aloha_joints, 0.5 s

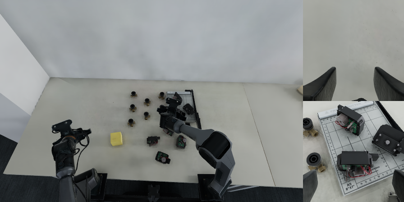R joints 45 108 -67 -54 49 101, 381 -110 95, 63 -25 -73, -35 -94 1, 92. L joints 25 44 -29 -2 40 1, 198 386 171, 58 28 -77, 44 -90 0, 45. Camera -94 -2 937, 54 2 -84, 4 -100 0
[0.439, 0.768, -0.510, -0.030, 0.691, 0.019, 0.45, 0.788, 1.878, -1.166, -0.946, 0.847, 1.763, 0.93]

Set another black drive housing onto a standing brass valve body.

[0.439, 0.768, -0.510, -0.030, 0.691, 0.019, 0.46, 0.717, 2.038, -1.142, -1.129, 0.703, 1.943, 0.93]
